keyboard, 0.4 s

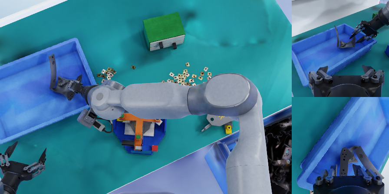R -244 1204 396, -50 76 41, -73 -63 27, 41. L -347 1115 178, 17 58 80, 98 2 -22, 90. Camera 1254, 0 96 29, 100 0 0

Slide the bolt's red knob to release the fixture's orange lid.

R> d15 r25 s12
